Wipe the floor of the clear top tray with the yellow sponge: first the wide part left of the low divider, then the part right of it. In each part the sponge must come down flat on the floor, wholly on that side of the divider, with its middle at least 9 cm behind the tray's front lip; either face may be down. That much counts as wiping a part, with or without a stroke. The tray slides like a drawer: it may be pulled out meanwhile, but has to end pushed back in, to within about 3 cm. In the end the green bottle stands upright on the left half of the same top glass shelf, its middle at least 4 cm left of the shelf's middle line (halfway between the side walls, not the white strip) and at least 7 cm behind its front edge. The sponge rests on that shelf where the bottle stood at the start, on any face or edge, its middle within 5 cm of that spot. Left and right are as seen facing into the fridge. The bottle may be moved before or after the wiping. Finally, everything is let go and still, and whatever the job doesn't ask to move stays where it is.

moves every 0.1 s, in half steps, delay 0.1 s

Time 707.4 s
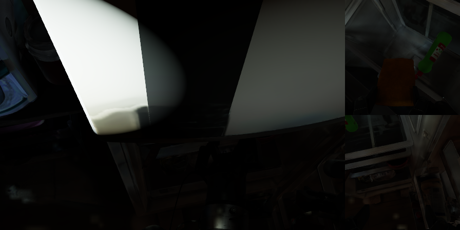C567 R577714299503588548600500493089e549701159 L531710333513511598415553505061e468713172

L489438469523512545490e472530486
L487440472523512541490e472528486
L487444472522510539490e474526488
L486446474522510537490e474524490
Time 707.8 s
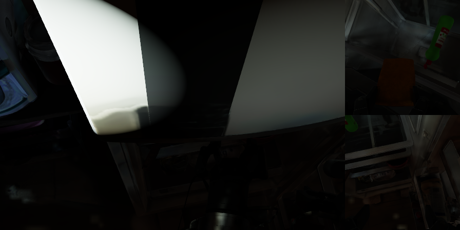C567 R577714299503588548600500493089e549701159 L532704329517506598407533514061e465718170

L484448476520508535490e476522490
L484452478519506531490e478520491
L482454478519506529490e478518491
L483458480516506526490e481516493
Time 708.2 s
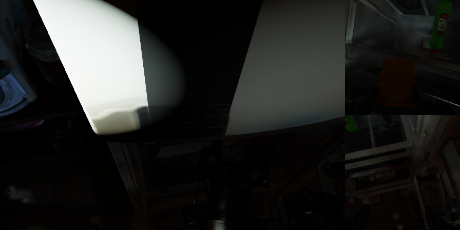C567 R577714299503588548600500493089e549701159 L533700326520502598403517519061e463721169

L481460483516504524490e481514493
L481462485515504520490e483510495
L480466489513502516490e485508494
L480470491512502514490e487504496
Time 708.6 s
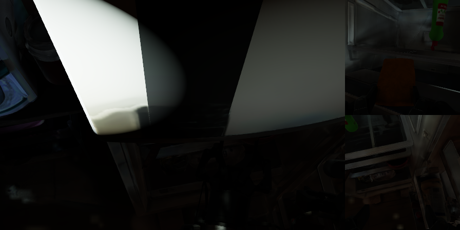C567 R577714299503588548600500493089e549701159 L534697323522499598403506522061e461723169

L479472493510502511490e489502496
L479476495507502509490e491498497
L479478497507502505490
L479480497505502503490
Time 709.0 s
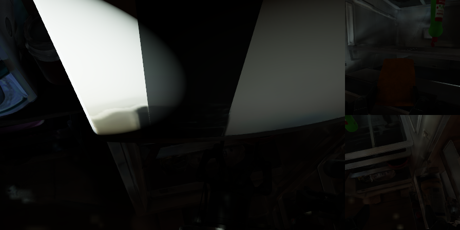C567 R577714299503588548600500493089e549701159 L534696322522498598402502522061e461724168

L481480497505502503490
L482480499505502503490
L484484499505502503490
L488490500
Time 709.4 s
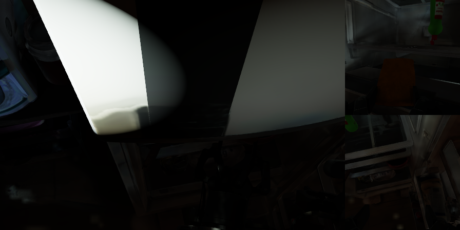C567 R577714299503588548600500493089e549701159 L532694322522496597403501523061e460724168

L494498499
hold
L504504499
L504504501
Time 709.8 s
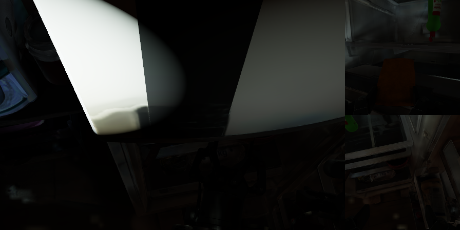C567 R577714299503588548600500493089e549701159 L531693322523495597403500523061e459724168

L504504501
L504504501
L504504501
L504504501
L504504501
L504502501
hold
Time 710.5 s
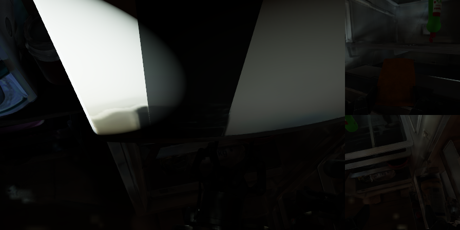C567 R577714299503588548600500493089e549701159 L531693322523496597403500523061e459724168

hold
hold
hold
hold
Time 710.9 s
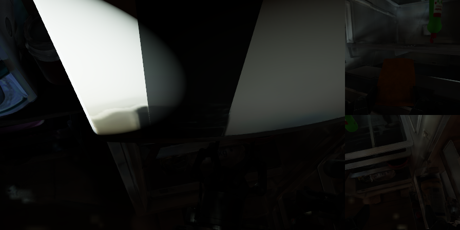C567 R577714299503588548600500493089e549701159 L531694322523496597403500523061e460723168

hold
L486496528502494500490
L473494557504490499490
L473494557504490499490
L467496574504490499490e572440531
L468500580502490500490e579428540
L478504564500492502490
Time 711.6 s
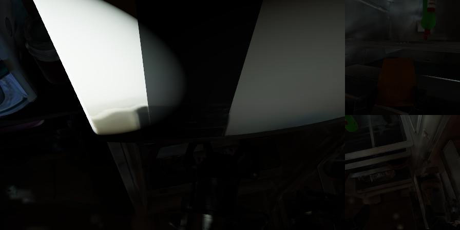C567 R577714299503588548600500493089e549701159 L526692330518493598402500519061e467719171

L477506570498492502490
L477506574500492502490
L483504561500494502490
L479506570500492502490
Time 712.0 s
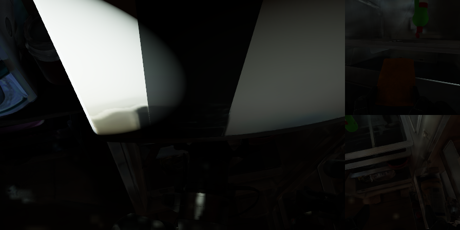C567 R577714299503588548600500493089e549701159 L521691340513491599401501514060e477711177

L478506576501492504490
L485506561501494504490
L483506570501492504490
L482508576500492502490
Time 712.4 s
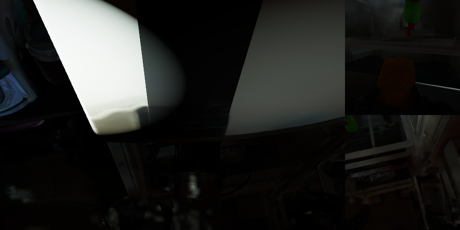C567 R577714299503588548600500493089e549701159 L516690349508490599400501509060e485705184

L489508560500494502490
L485508569500494502490
L482508576500494502490
L490510562e546494560
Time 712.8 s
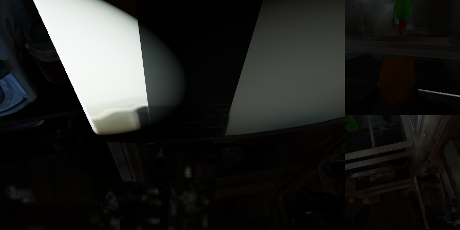C567 R577714299503588548600500493089e549701159 L511689358503489599400500504060e493701193

L485514571498494502490e549496567
L482512578500492500490
L487508559
L498526541488498498490
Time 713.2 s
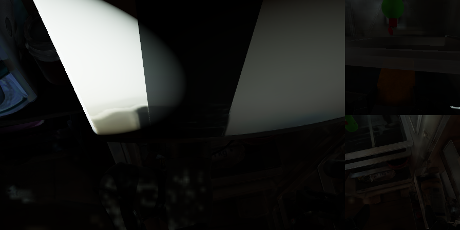C567 R577714299503588548600500493089e549701159 L507689368499488599400499499060e499698202

L508550523475502498490
L514568510463504498490
L513576504455502497490
L510582498449502496490
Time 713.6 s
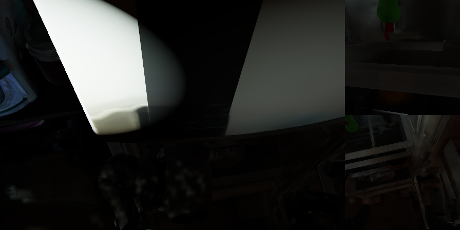C567 R577714299503588548600500493089e549701159 L506692373498495600400499498060e500693206

L509584494447502498490
L509568493460502500490
L509562494468502501518
L509560494476502502518
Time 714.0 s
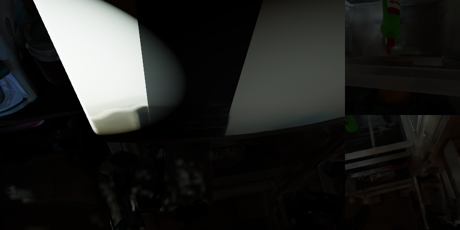C567 R577714299503588548600500493089e549701159 L506696373498511599400501498060e493683205

L509558494480500503518
L511546494484500502512
L509536493488500504500
L509524493492502503500
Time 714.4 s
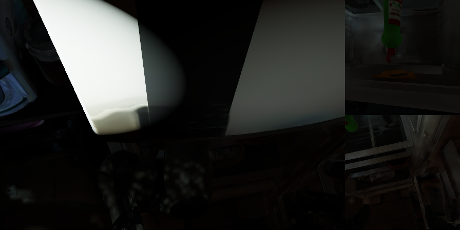C567 R577714299503588548600500493089e549701159 L506701373498518598400501498078e491679205

L505512495
L500506498
L496502499
L496500499
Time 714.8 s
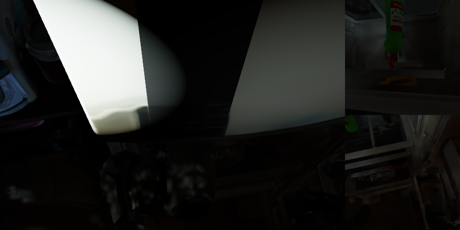C567 R577714299503588548600500493089e549701159 L508704372499521598400499499078e490678205

L496498499
hold
L498496500502498498460
L500496500502498498460
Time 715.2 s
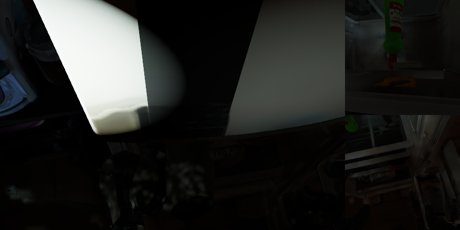C567 R577714299503588548600500493089e549701159 L507704372499521598400499499077e490678205

L500496500502500500460
L500496500502500500460
L500496500502500502460
L500496500502500502460
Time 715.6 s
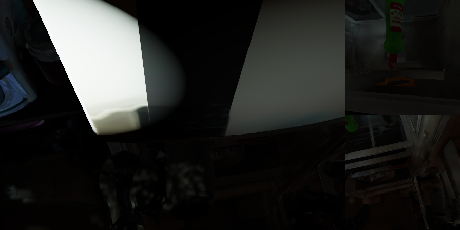C567 R577714299503588548600500493089e549701159 L507704372499521598400500499062e490678205

L500496500502500502460
L500496500
L500496500
L500496500
L500496500
L511500502
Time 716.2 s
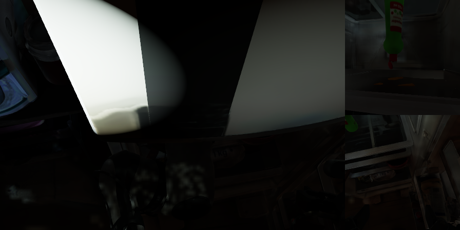C567 R577714299503588548600500493089e549701159 L507704372499520598400500499062e491678204

L521504505500502500490
L525506506
L530504509500504498490
L528502512
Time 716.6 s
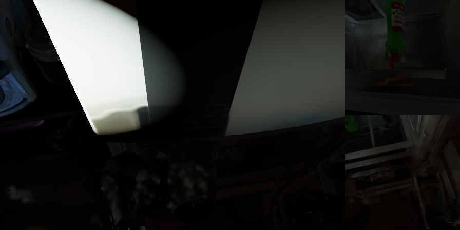C567 R577714299503588548600500493089e549701159 L509704372500520598400499500062e491679204

L528502514
L529502516500504498490
L527502516
L527502518
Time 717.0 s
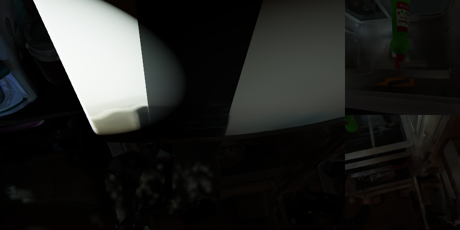C567 R577714299503588548600500493089e549701159 L512704372501520598400499502062e491680204

L521502517
L517502516
L510502515
L508502513
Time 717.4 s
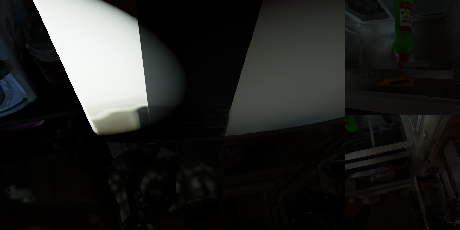C567 R577714299503588548600500493089e549701159 L514704372502520598400499502062e492680205

L508502513
L508500513
L506500513
L504500510
L503502506
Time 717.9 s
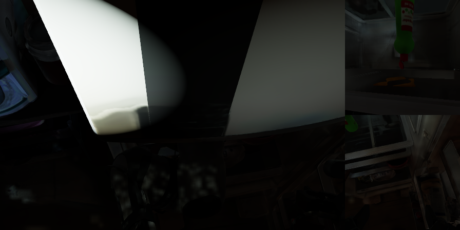C567 R577714299503588548600500493089e549701159 L515704373502520598400500502062e493680206

hold
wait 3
L502486498502502500490
L502470498504502499490
L509450491512504500490
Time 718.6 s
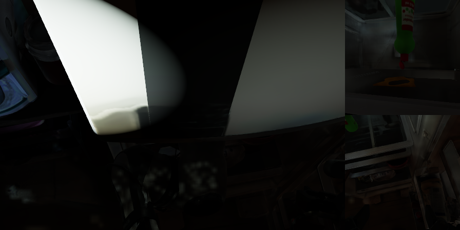C567 R577714299503588548600500493089e549701159 L515704374502519598400500502062e493680207

L511436482518506499490
L516426475522506501490
L517424467527506502490
L511438470521504503490
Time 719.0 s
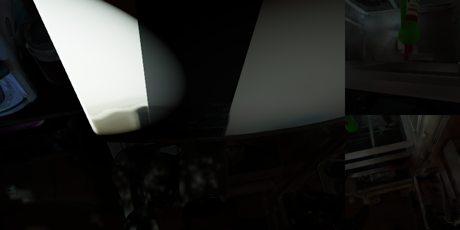C567 R577714299503588548600500493089e549701159 L518698374505514599400501505062e493680206

L504454475516502501490
L495468483512500500490
L492474485510500500490
L490478487508500499490
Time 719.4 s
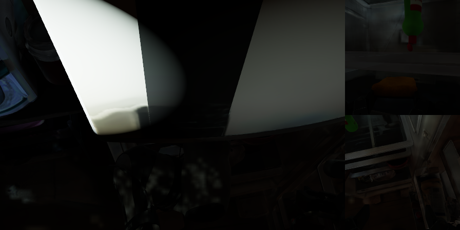C567 R577714299503588548600500493089e549701159 L520694372506509599400500506062e493683204

L490480487508500499490
L488484488
L490490489
L493496491
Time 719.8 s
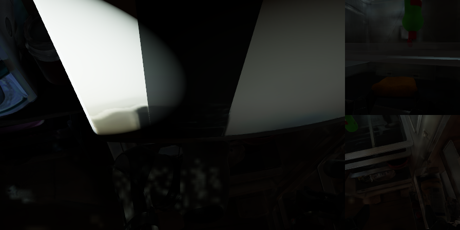C567 R577714299503588548600500493089e549701159 L519691371507506600400500507062e494683204

L497500494
hold
hold
hold
